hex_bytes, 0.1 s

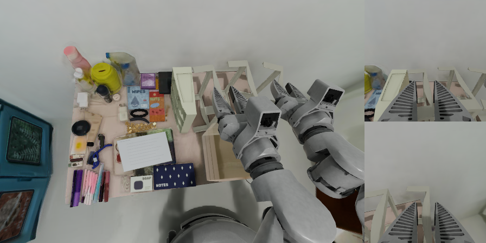R 380 454 299, 17 50 85, 98 0 -20, 42. L 160 410 238, -9 44 89, 99 0 11, 42. Base. Camera 677, 9 94 33, 100 -10 0

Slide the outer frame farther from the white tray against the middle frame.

7F680380F800800800A66800800800800800800A61800800800
